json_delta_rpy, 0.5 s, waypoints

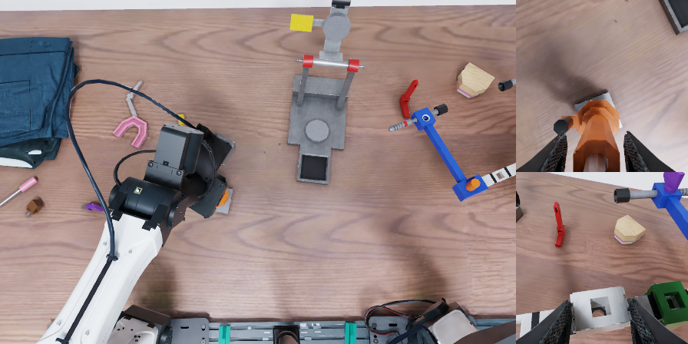R 272 -413 210, 87 13 -48, 20 -97 10, 36. L 272 141 146, 42 -25 -87, -53 -84 -1, 35. Camera 22 55 891, 33 0 -94, -1 -100 0

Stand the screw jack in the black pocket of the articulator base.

{"right": {"position": {"x": 0.1, "y": -0.3, "z": 0.1}, "rotation": {"roll": 0.1, "pitch": 0.1, "yaw": 0.0}, "grip": 0.00}, "left": {"position": {"x": 0.5, "y": -2.9, "z": -4.5}, "rotation": {"roll": -0.3, "pitch": 0.7, "yaw": 0.7}, "grip": 0.40}}
